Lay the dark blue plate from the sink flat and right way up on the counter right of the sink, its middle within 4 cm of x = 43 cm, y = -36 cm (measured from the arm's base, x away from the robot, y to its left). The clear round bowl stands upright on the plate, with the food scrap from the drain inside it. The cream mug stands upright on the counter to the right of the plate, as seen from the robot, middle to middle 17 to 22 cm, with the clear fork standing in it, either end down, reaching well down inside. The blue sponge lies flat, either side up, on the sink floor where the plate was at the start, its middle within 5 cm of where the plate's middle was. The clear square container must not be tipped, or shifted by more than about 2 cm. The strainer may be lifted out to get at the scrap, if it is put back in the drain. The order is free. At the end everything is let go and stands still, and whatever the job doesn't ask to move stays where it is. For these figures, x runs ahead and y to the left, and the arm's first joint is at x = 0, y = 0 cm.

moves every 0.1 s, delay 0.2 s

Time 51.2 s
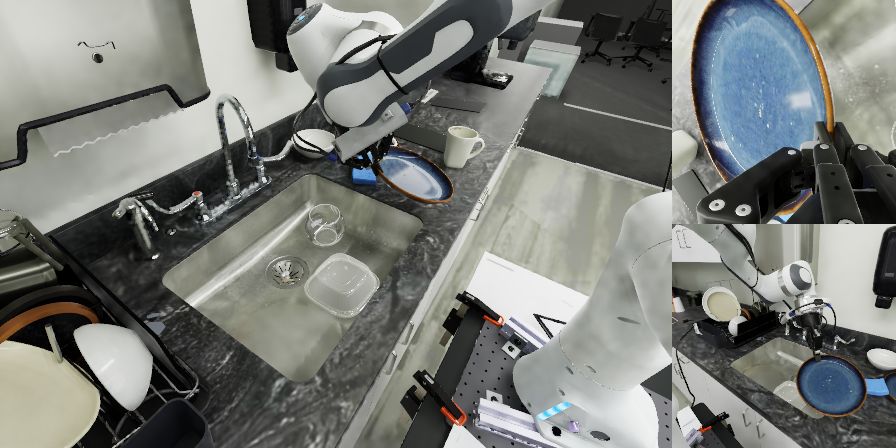C541 R536600416546585525420552470009e585489329

R548532528498470494491
R533536519498478497491
R516539510498486499491
R505542506498490500491
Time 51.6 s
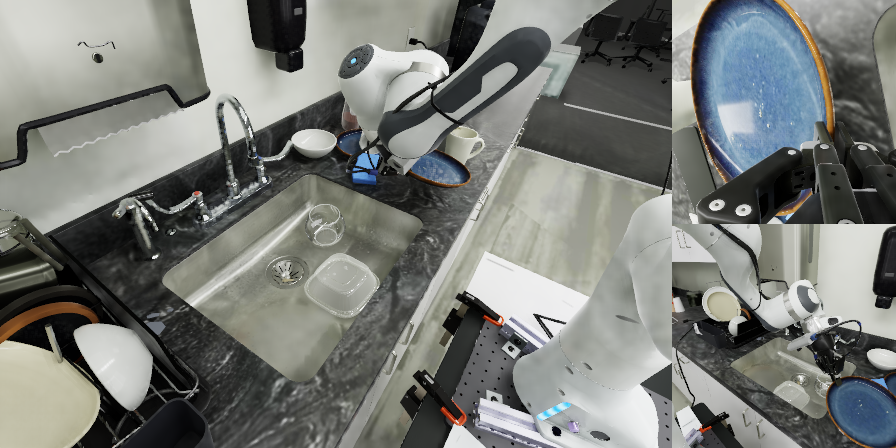C541 R554610428545581537436559450009e589489331

R497539504499492500491
R494534504499494501491
R494529504500496501491
R495525504500497501491
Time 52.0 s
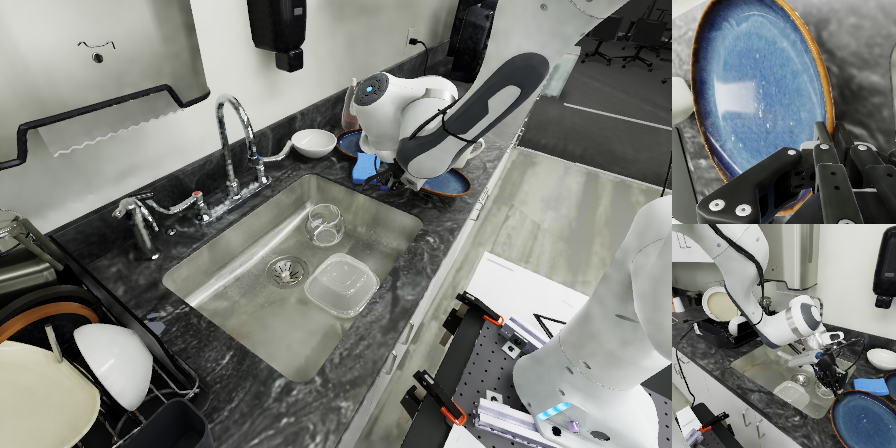C541 R557619428544581539440558445009e587490333

R495521505501497501491
R495522504500497502491
R494520503500497503491
R494517502499497503491
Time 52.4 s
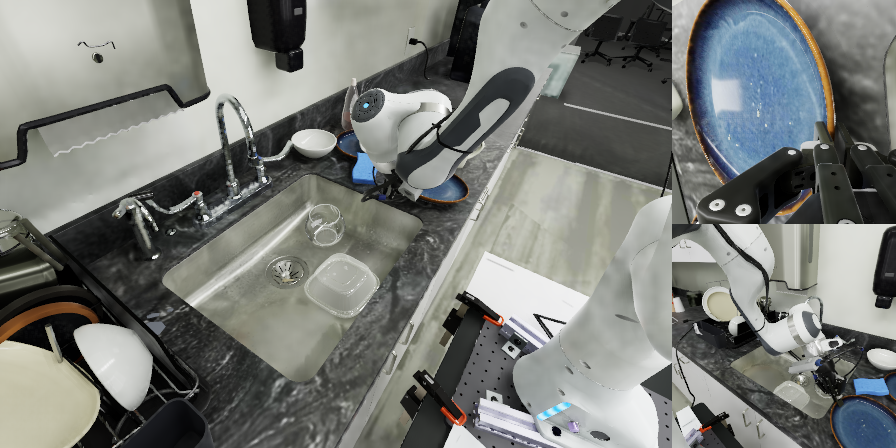C541 R557625429545580539441560445009e584492336

R495514501499498503491
R495512501499498503491
R496512501499498503491
R496512501499498503491
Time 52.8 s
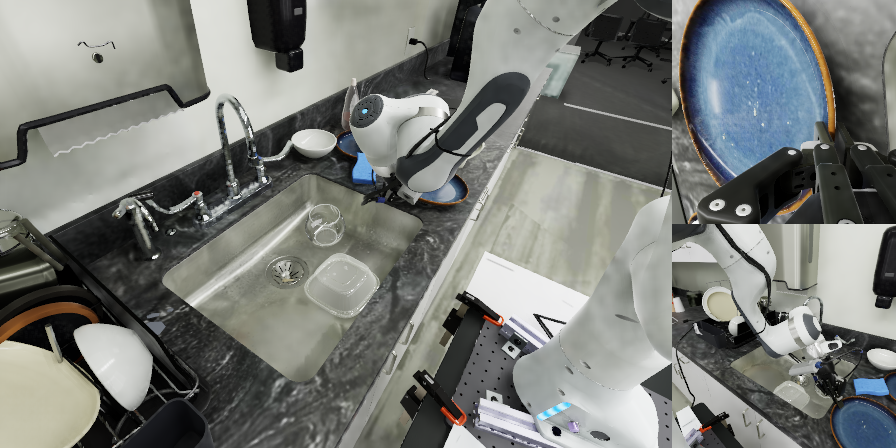C541 R557626429545580540442560445008e582493337

R496512501499498503491
R496512500499498503491
R496512500499498503491
R496511500499498503491
R496509499499498503491
R496509499499498503491
R496508499499498502491
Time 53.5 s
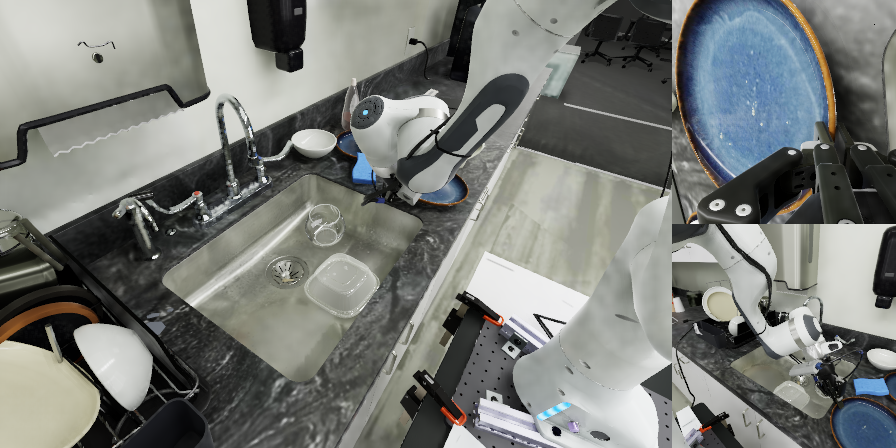C541 R556627429544580540442560445008e582493337

R496508499499498502491
R496508499498498502491
R496508499498498502491
R496508499498498502491
R496508499498498502491
R496508499499498502491
R496508499499498502491
R497506498
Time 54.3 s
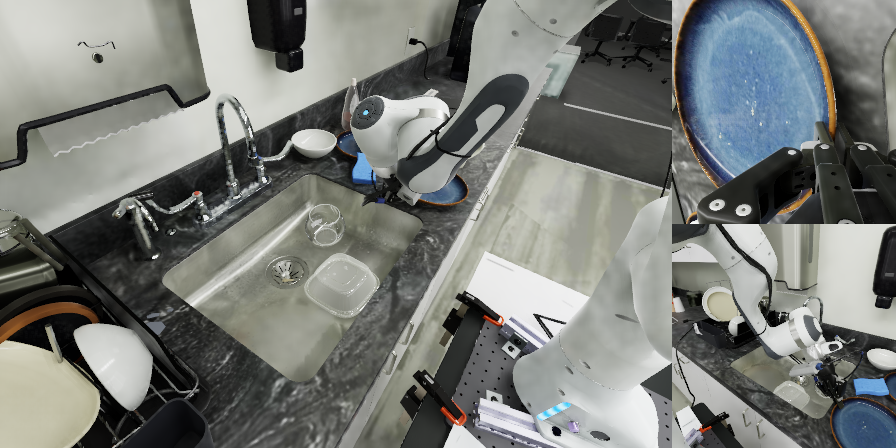C541 R556627430544580540441560445009e582493337

R497505498
R497504498
R497503498
R498503498
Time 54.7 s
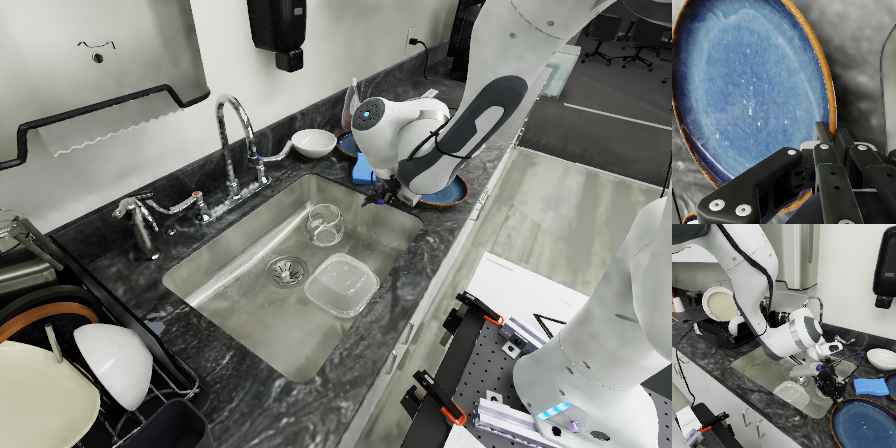C541 R556628430543581540441559445009e581493338

R498503498
R498503498
R498503498
R498503498
R498503498
R498503498
R498502498
R498502498
R498501498
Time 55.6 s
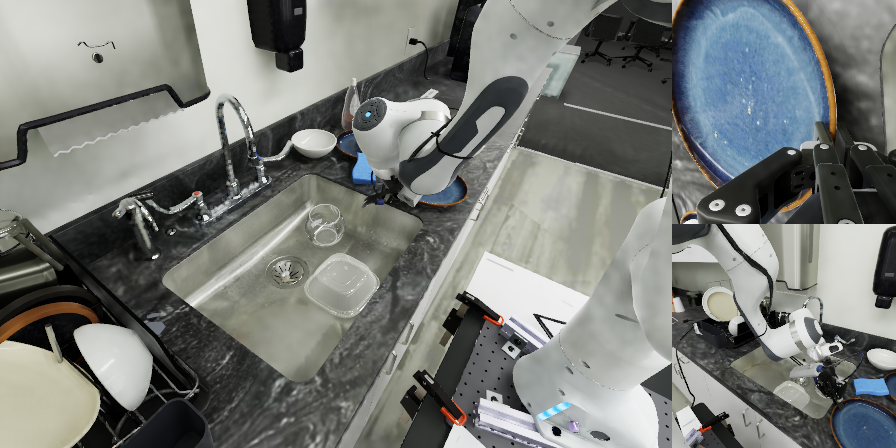C541 R556629430542581541441559444009e581493338

R498501498
R498501498
R498501498
R498501498
R498501498
R498501498
R499500498
hold
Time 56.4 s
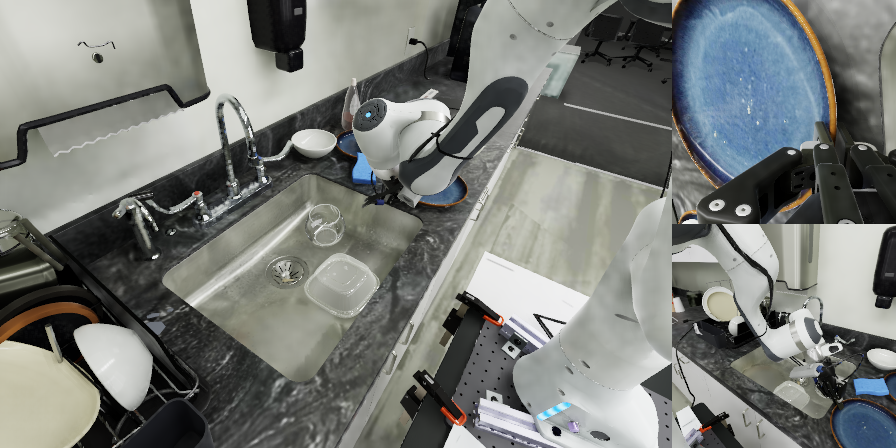C541 R556629430542581541442558444009e581493338

hold
hold
R500500499499501500514
R500500499499501500513
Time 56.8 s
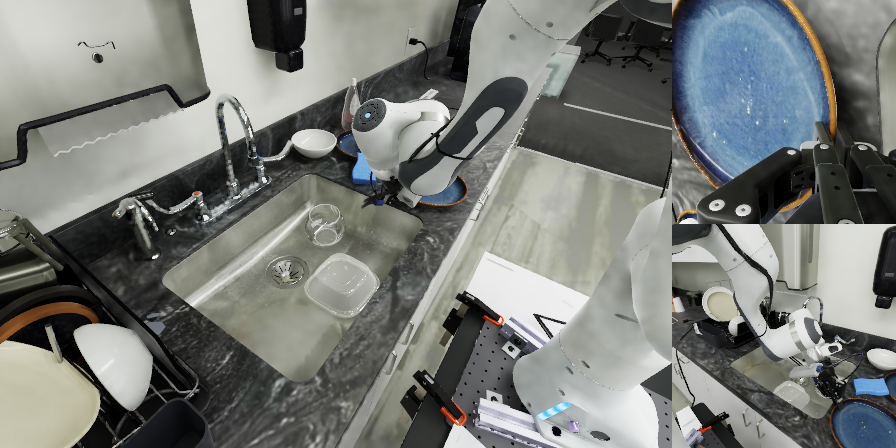C541 R555629430542581541442558443009e581493338

R500500499499501500513
R503499499499501500505
R504499499
R504499500
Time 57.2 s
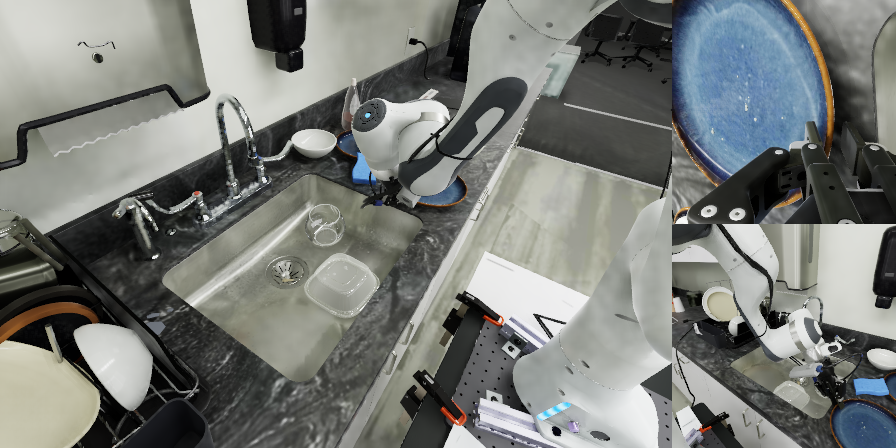C541 R554630429541582541441558443022e581493338

R504499499
R503499499
R503499499
R503499499
R503499499
R500493496
R498488494
R494473490
R491458488
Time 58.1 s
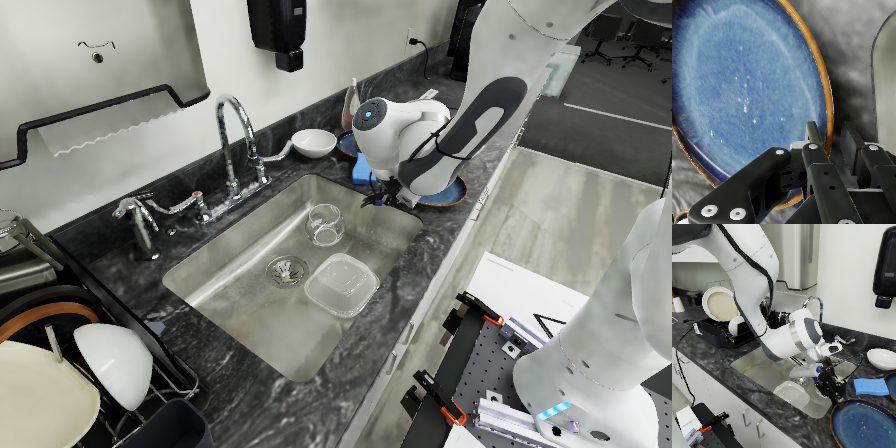C541 R554630429540582540440557443021e582493338

R490448491
R489445494
R492455500501505501500
R494467504502510504500
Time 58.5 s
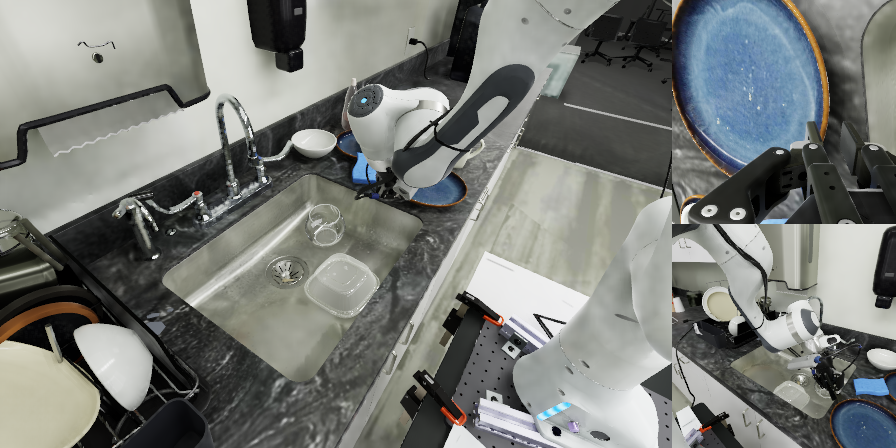C541 R550620427540583540440556443021e585491335

R494478512502516508500
R492484518502520511500
R490486528503526514500
R488489537504529516500
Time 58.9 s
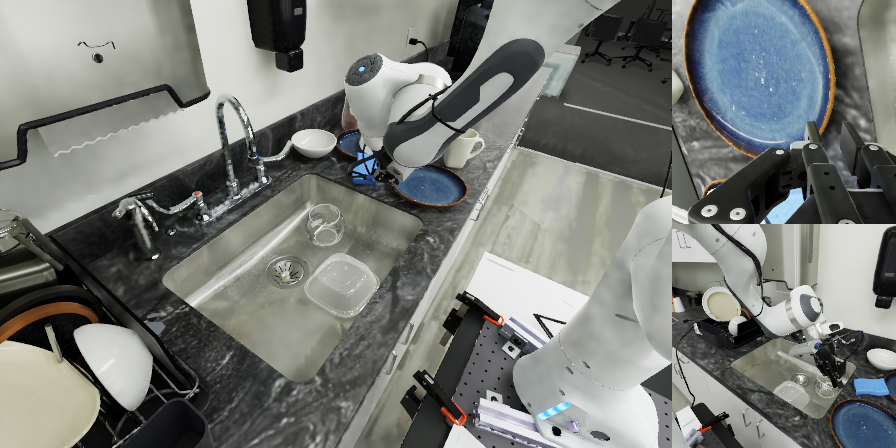C541 R547613429537585537431552449021e588489332

R485493543504531517500
R481496547504532518500
R479498548505532518500
R478498549505532518500
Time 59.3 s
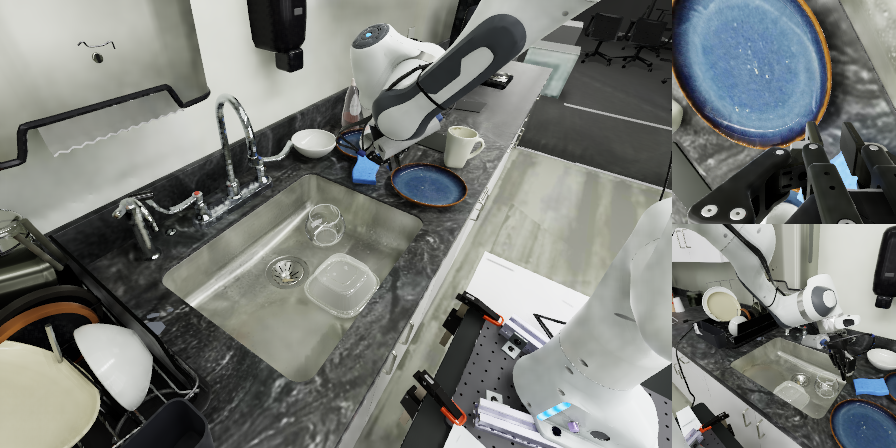C541 R544609437529591529412537472021e587491335

R478498548505532518500
R478498547504531518500
R481498543504528516500
R483499538503525513500
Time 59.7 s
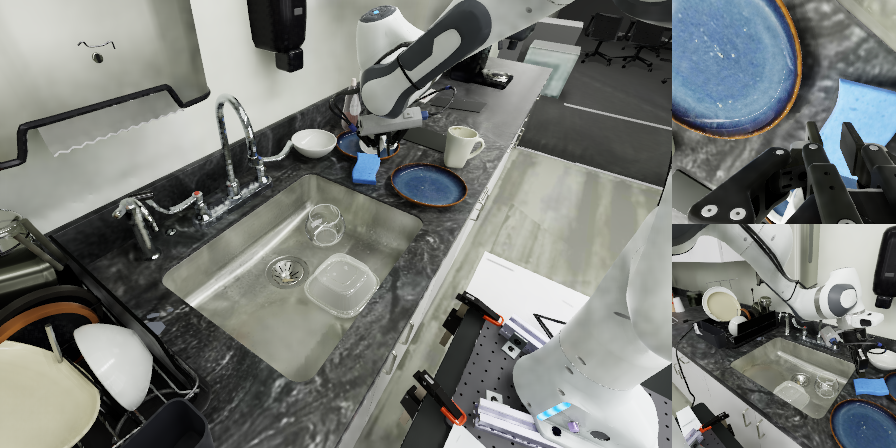C541 R537607451516596524401515507021e582495342

R486500529503519510500
R488501522502515507500
R491502514501510504500
R494502509501506501500
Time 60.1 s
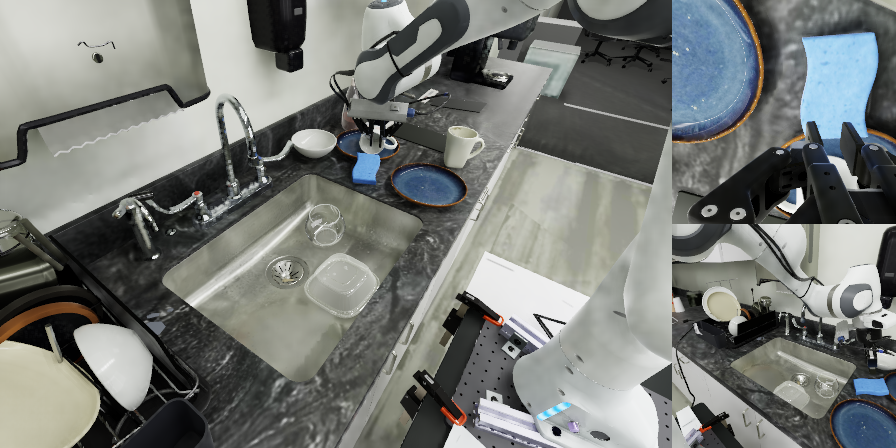C541 R534606460509597524403503526021e580497346

R495502505500504500500
R496502503
R497501502
R497502502
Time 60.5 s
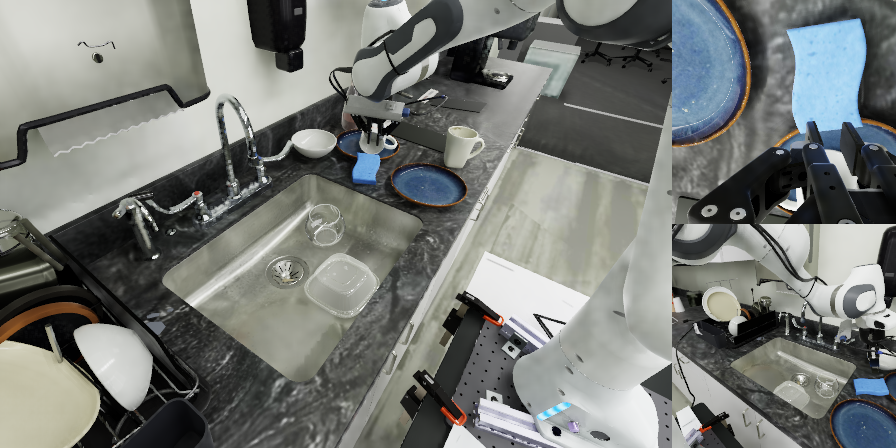C541 R533606462507597524405500531021e579499348

R498502502
R498502502
R498502502
R498502501
R498502501
R498502501
R498502501
R498502501
R498502501
hold
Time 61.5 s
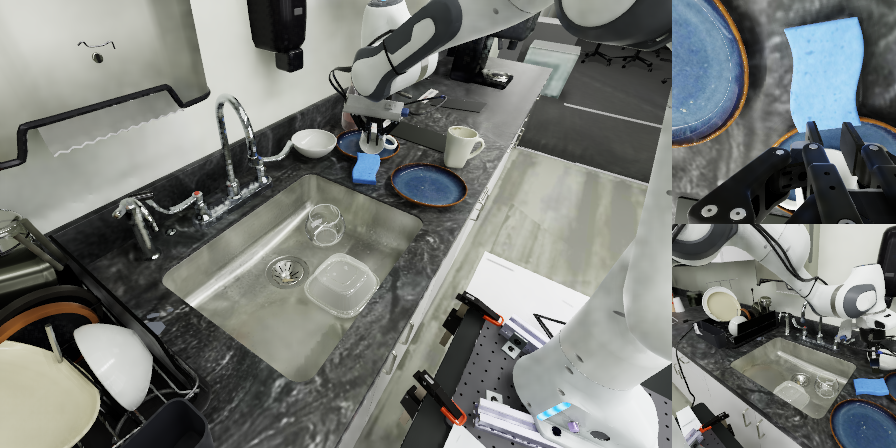C541 R532606462507597525405499532021e579499348

hold
hold
R500499498
R500499497
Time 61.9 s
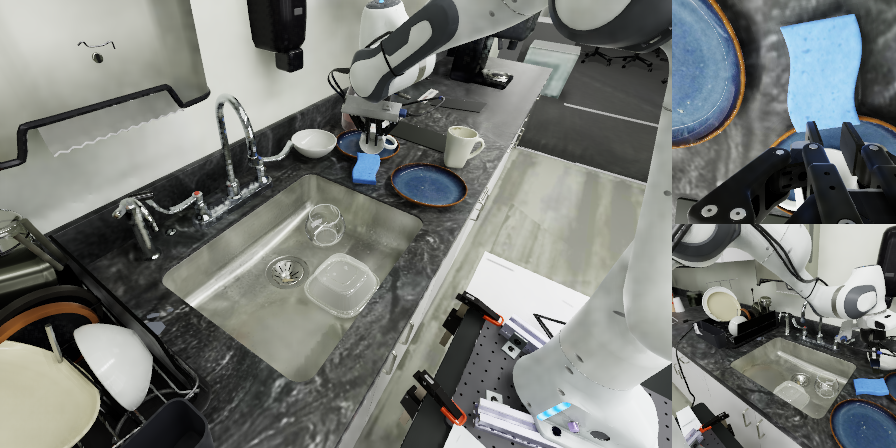C541 R532607463508597525405499532021e578500349

R500499498
R501500498
R501500498
R501500498
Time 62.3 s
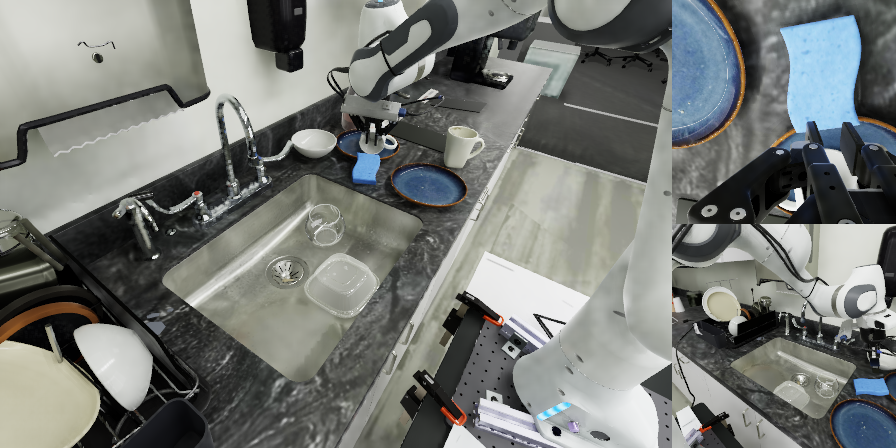C541 R532606463508597524405500533021e578500349

R498503495500500499540
R496506491500501499540
R493515487500501499540
R492522484500501499540
R496531490501501499540
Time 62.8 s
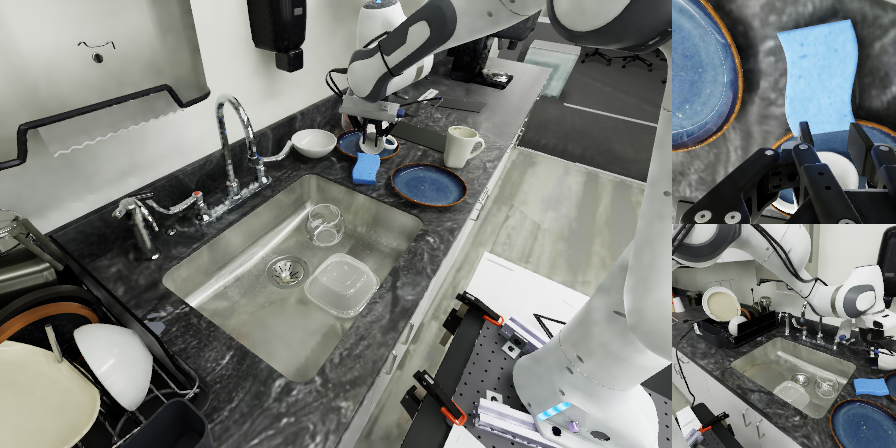C541 R530607462508597524406500533036e577500349

R500537498501500500538
R503538505502499500529
R505535508502499501521
R504526508502500501512
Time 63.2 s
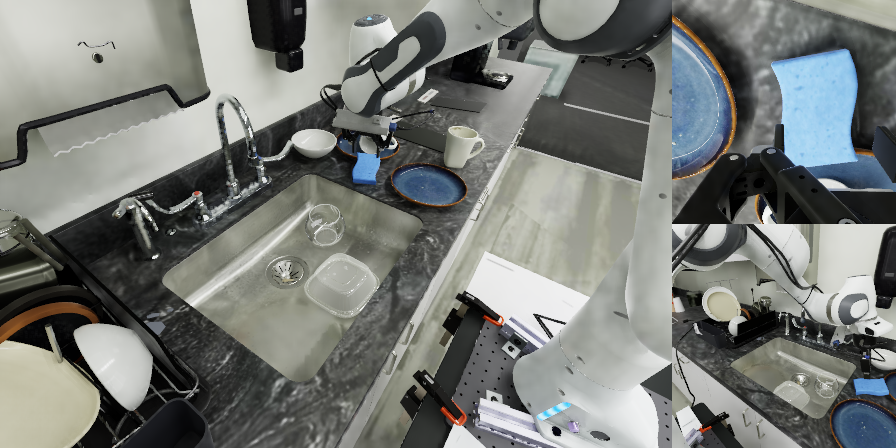C541 R528615459510597522406502534071e574502350

R504520507
R502516506
R501513506
R501511506
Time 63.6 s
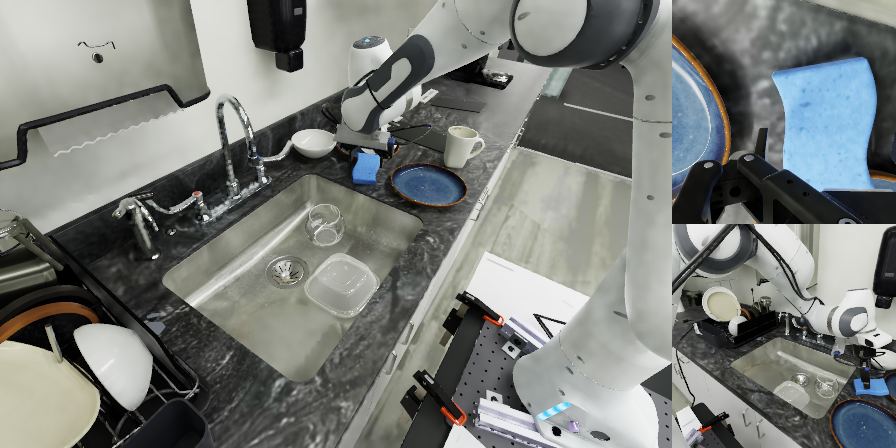C541 R530624460511597523406502534087e572505353

R500508506
R500508506
R500508506
R500509507
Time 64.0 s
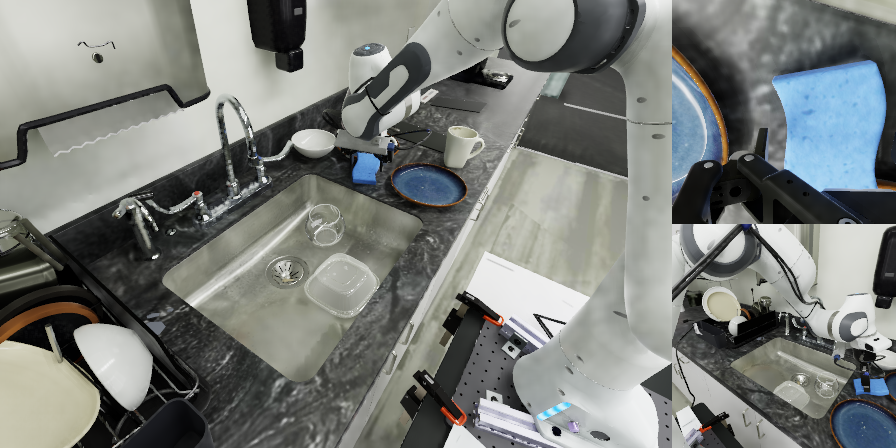C541 R530627461511597523406502535087e571507354

R499509507
R499507506
R498504505
R498502504
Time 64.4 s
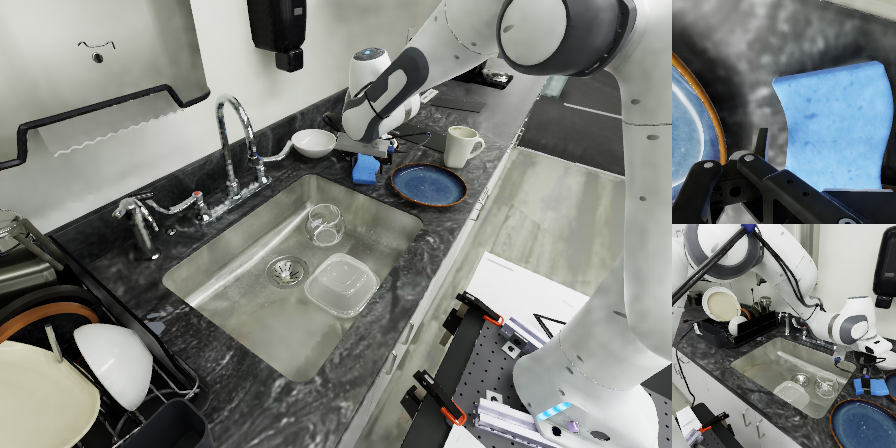C541 R531630461511597523406502535087e570508355

R498501504
R498500504
R498500503
R498501503
R499501503
R499501503
R499501503
R499501503
R499501503
R499501502
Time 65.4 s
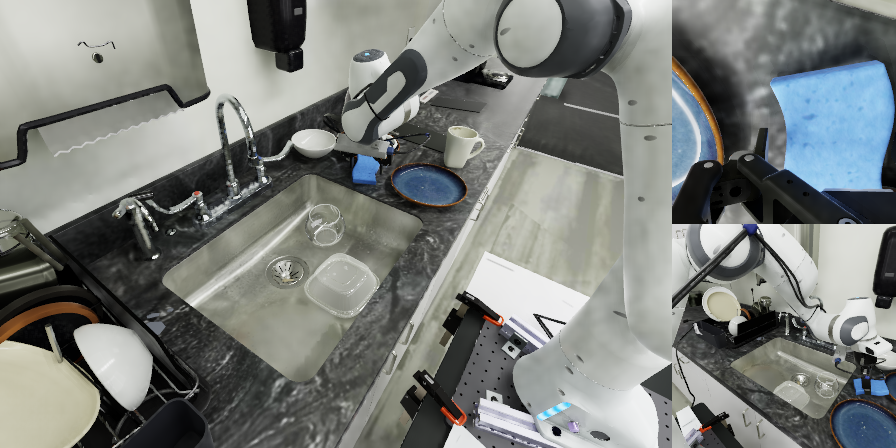C541 R530630462511597523406502535087e570509355

hold
hold
hold
R500500498
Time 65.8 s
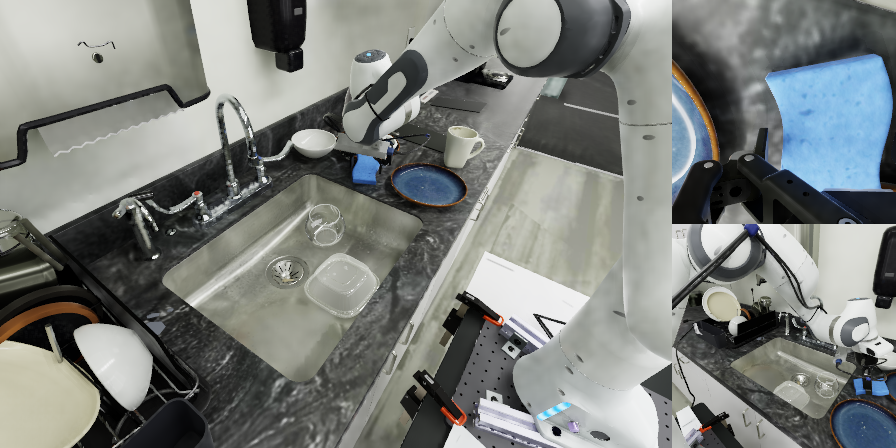C541 R530630463510597524406500535087e570509356

R501500498
R501500498
hold
hold
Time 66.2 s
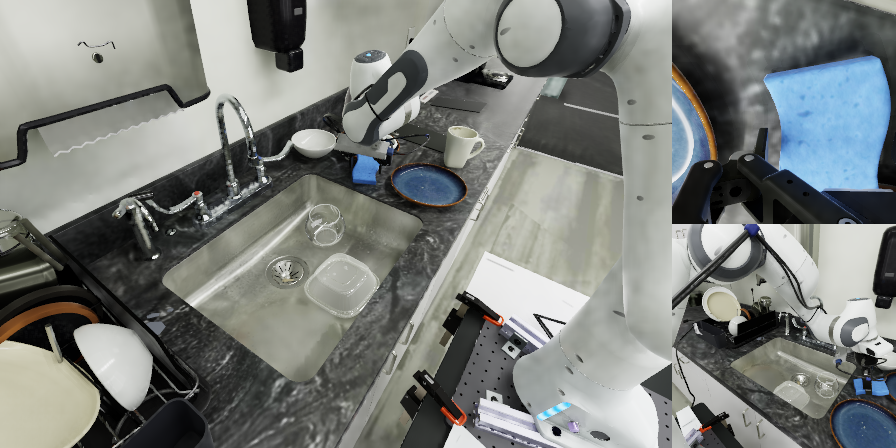C541 R530631463509597524406500534087e570509356

hold
R501499499500499500460
R501499499500500500460
R501499499500500500460
R501499499500500500460
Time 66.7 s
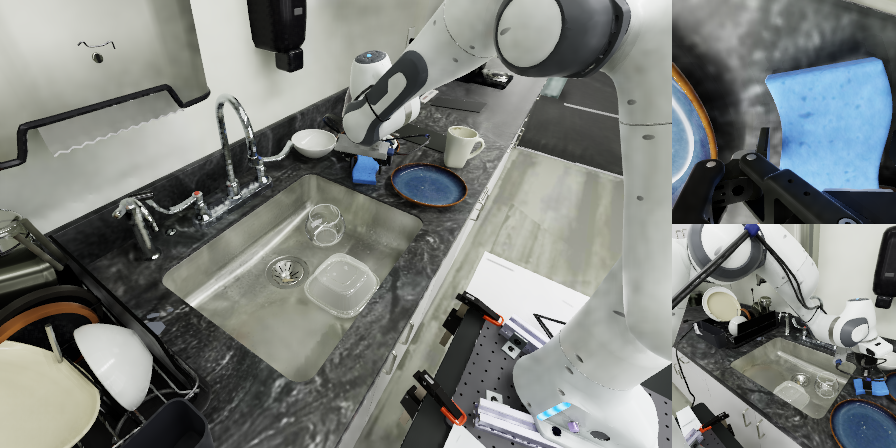C541 R530631463509597524406500534076e570509356

R501498499500500500460
R501498499500500500460
R501498499500500500460
R501499499500500500460
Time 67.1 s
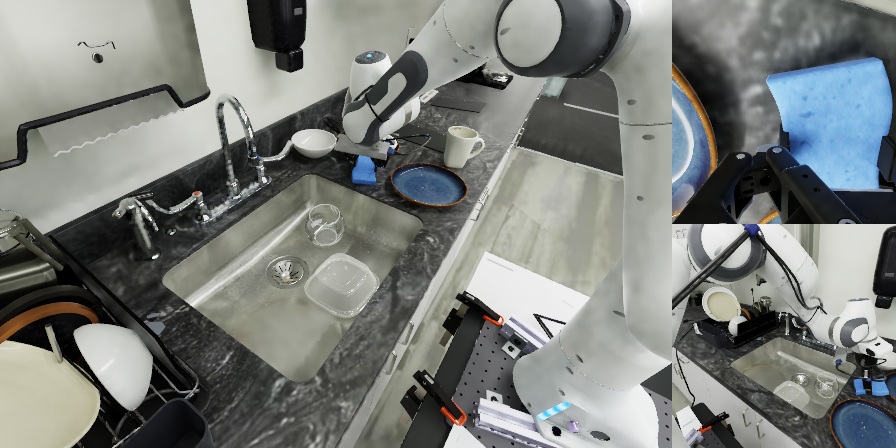C541 R530631463509597524406500534060e570509356

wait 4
R501492498
R500486496
R499473488497500501490
R498460481495500502490
R498452471490500503490
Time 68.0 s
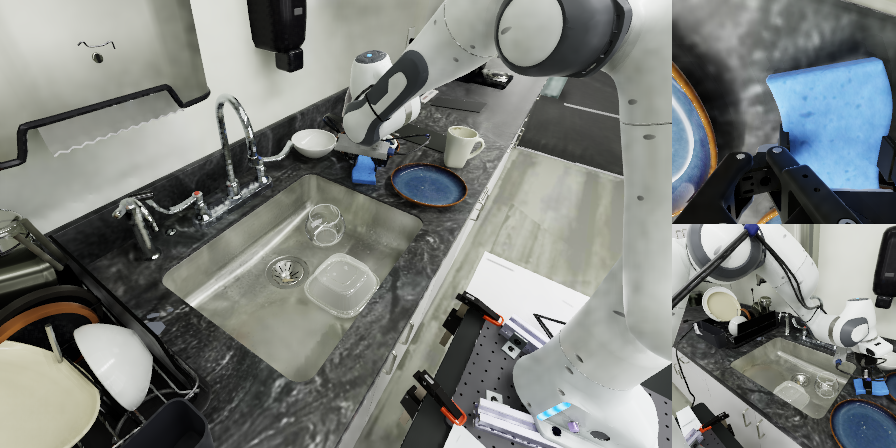C541 R530630463508597525406500534060e571507355

R498449464487500504490
R499457466488500503490
R501467472489500502490
R502482480493500501490
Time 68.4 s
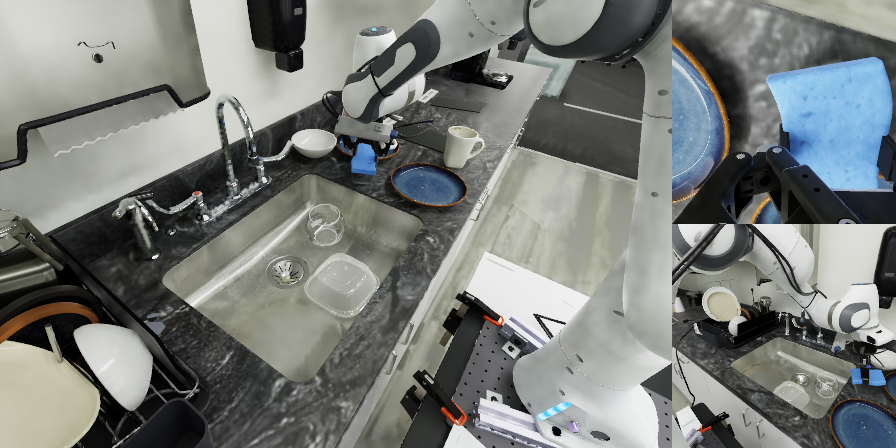C541 R528616456504599516406499533060e575502351

R503492487495501500490
R503498491497501499490
R503500493497501499490
R502499494
